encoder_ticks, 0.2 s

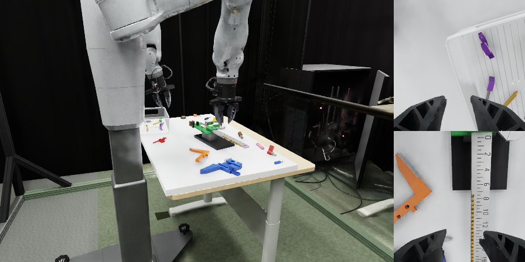R joints 20 -82 -46 -95 71 37 30, 375 -12 132, 0 1 -100, 98 18 0, 38. L joints -55 -61 125 -139 -22 16 15, 220 367 130, 28 8 -96, -88 43 -22, 24. Camera -75 -883 422, 33 89 -32, 94 -35 0
2280,1112,1523,970,2856,2473,2385,38,1423,1359,3472,465,1797,2225,2221,24

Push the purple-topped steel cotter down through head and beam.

2282,1113,1521,969,2855,2474,2386,39,1520,1413,3493,494,1853,2311,2276,25
